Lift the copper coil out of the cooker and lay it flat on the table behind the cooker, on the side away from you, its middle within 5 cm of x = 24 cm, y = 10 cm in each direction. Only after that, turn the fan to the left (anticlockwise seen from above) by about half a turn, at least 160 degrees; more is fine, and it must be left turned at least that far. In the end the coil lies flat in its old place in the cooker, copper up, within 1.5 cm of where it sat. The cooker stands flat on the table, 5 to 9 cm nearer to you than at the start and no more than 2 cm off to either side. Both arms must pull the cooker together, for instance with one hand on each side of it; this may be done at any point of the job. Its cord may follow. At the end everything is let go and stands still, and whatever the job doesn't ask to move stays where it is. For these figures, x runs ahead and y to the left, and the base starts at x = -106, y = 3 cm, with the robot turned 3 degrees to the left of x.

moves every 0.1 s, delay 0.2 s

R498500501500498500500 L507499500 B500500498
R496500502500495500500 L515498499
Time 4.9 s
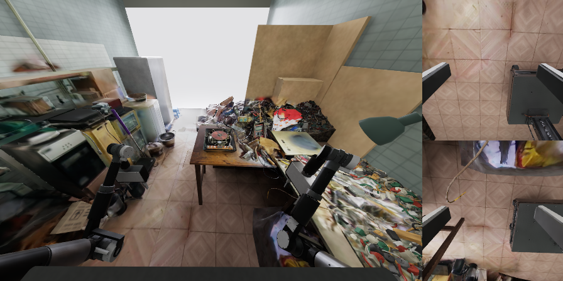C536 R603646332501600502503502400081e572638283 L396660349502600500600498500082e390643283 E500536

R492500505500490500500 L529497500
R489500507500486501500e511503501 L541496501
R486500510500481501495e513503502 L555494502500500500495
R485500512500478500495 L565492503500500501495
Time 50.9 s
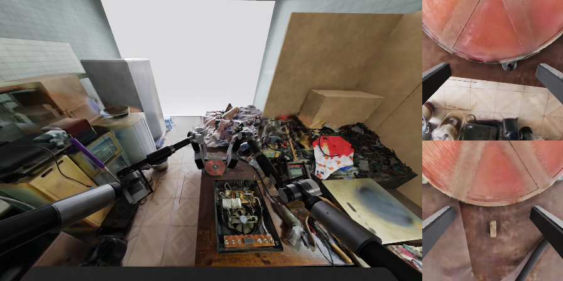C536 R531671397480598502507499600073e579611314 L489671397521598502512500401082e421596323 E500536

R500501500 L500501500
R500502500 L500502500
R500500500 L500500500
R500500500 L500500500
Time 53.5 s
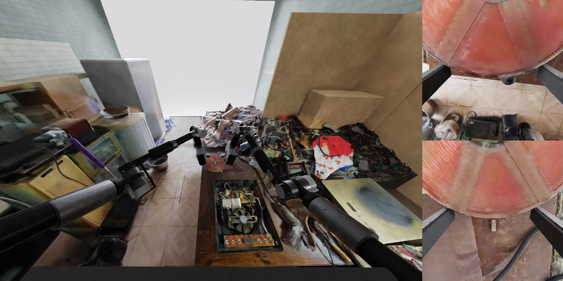C536 R528663398482598502507500600073e575606316 L492662397519598502512500401082e424590325 E500536

R498499499 L503499499
R498499499 L502499500
R498492500 L503492500
R498485500 L503485499
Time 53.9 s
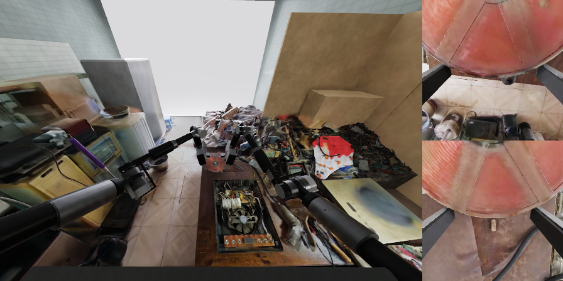C536 R528662398482598502507500600073e575606316 L492662397519598502512500401082e424590325 E500536

R502477492500499501500 L507477490
R507471483500498501500 L511471481500498499500
R513482474500497500500 L517482470501497499500
R517495466500496500500 L522494461501496499500
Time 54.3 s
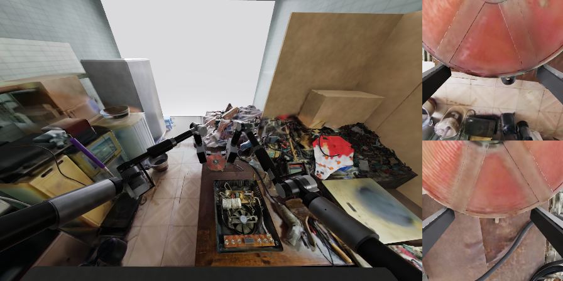C536 R530653394482598501506500600073e577609314 L494652393518598502513500401082e422592324 E500536

R519501462500495501500 L522501456499496499500
R519503462500495501500 L522501456499496499500
R519502462500495500500e509529477 L523500456500496499500
R519501462500495500500e509527477 L523500456500496499500
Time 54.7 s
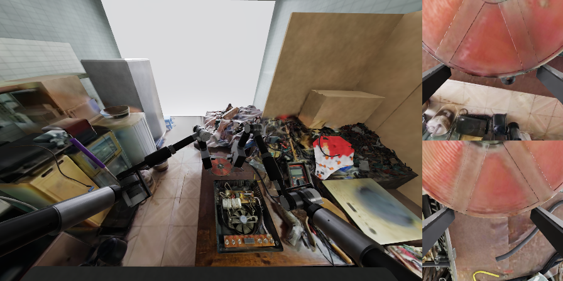C536 R538651379481598500501500600073e582620307 L502651375518598504520500402082e420601321 E500536

R518501462500495501500 L523500456500496499500
R520502462500495501500 L524500456500496499500
R520501462500495500500 L524499456500497499500e519522482
R519501462500495500500 L523499456500497500500e522522480
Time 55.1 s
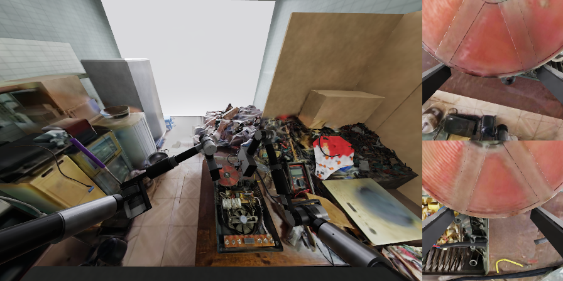C536 R548651360481598498493500600074e589632297 L512651354518598505527500404082e425610315 E500536

R519501462500495500500 L524500455499496499500
R520501462500495500500 L524499456500496499500
R518502466500495500500 L521500460500497499500
R516503469500496500500 L520501463500497499500
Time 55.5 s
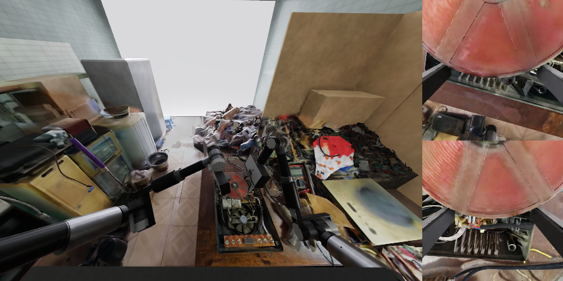C536 R555651346481598497488500599074e594639290 L520651337517598506533500406082e431617309 E500536

R509513481 L513511478e512515483
R503522491 L507521490e504517483
R501519495 L504518494
R500513498 L502512498
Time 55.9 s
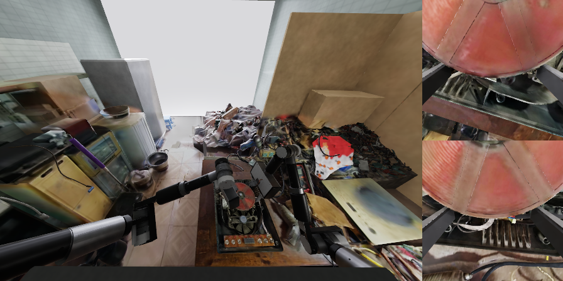C536 R560656337481598497484500599074e599644282 L525656328517598507536500407082e436622303 E500536

R499510499 L501509500
R499509499 L502508500
R499504499 L502504500e504506492
Le504505493
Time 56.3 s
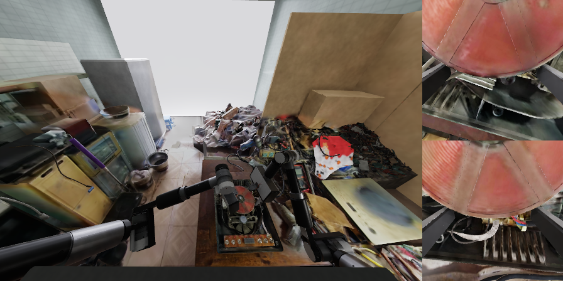C536 R560661336481598496484501599074e600646279 L525661327518598507536500407082e435625300 E500536

L502499498
hold
L502499500
hold
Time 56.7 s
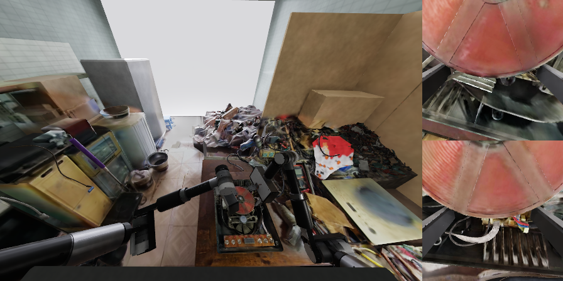C536 R560661336481598496484501599074e600646278 L525661327518598507536500407082e436626299 E500536

L502499500
L502499500
R499501500 L502500500
R499502500 L501501500
R500500500 L500500500
R500500500 L500500500
R500500500 L500500500
R501500500 L499500499
R502500500
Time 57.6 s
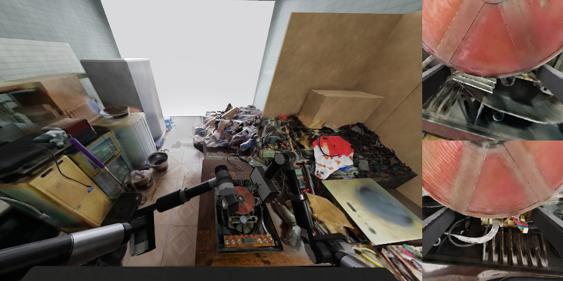C536 R560661337481598497484500599074e600646278 L525661327518598507536500407082e435627299 E500536

R502500501 L499500499
hold
hold
hold
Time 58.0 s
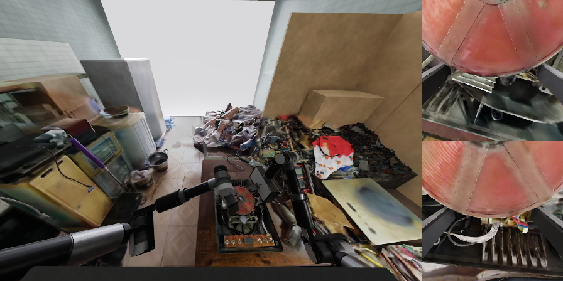C536 R560661337481598497483500599074e601646278 L525661327519598507536500407082e435627298 E500536

hold
R502499500 L499499499
R504498499 L497498498
R507496500 L494496498
R509494502 L492494497
R505483502 L495484498e507500497
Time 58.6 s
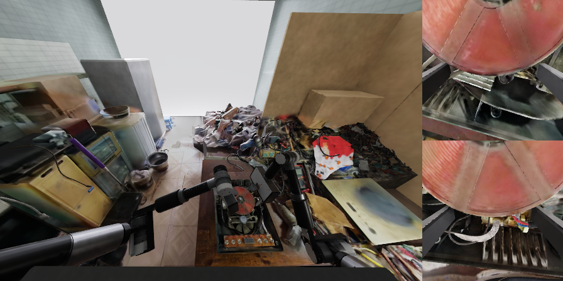C536 R561661336480598496482501598074e601646279 L525659326520598508535500406082e435627298 E500536

R501473501 L499475500e513494499
R500468502 L502469500
R500465501 L501466500
R500473502 L501474500
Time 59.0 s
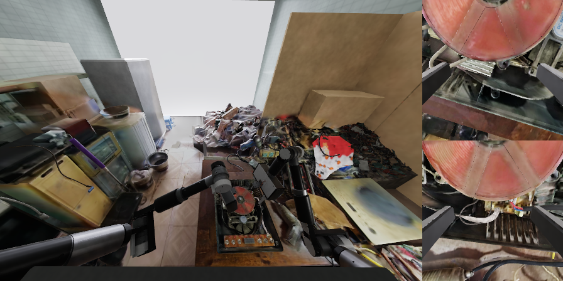C536 R563651336481598496482501598074e601643284 L523651326520598507535500406082e437626298 E500536

R499483502 L502483501
R499492501 L501492501e500492507
R500497501 L500498500e497495506
hold
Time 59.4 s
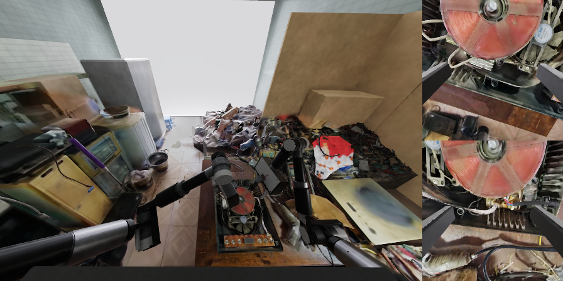C536 R563643337481598497482500598074e599639289 L524642325520598507535499406082e440622301 E500536

hold
hold
hold
hold
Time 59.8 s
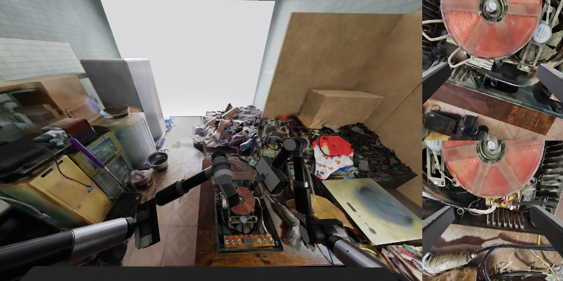C536 R563643337481598497482500598074e599639290 L524642325520598507535500406082e439621302 E500536

hold
hold
hold
hold
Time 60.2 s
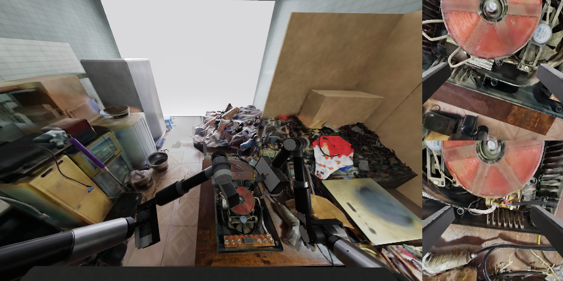C536 R563643337481598497482500598074e599639290 L523642325520598507535500406082e439621302 E500536

hold
hold
hold
hold
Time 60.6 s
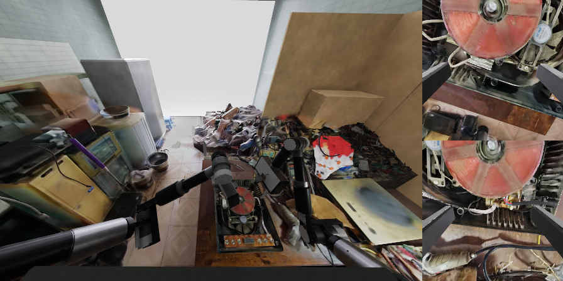C536 R563643337481598497483500598074e599639290 L523642325520598507535500406082e439621302 E500536

hold
hold
hold
hold
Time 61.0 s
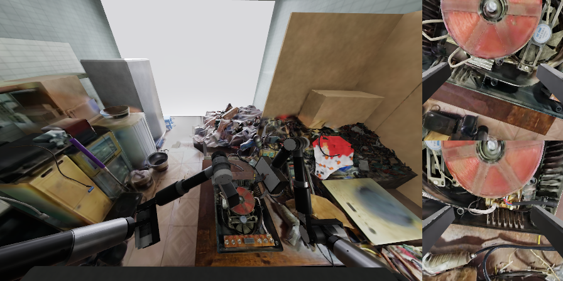C536 R563643337481598497483500598074e599639290 L523642325520598507535500406082e439621302 E500536

done
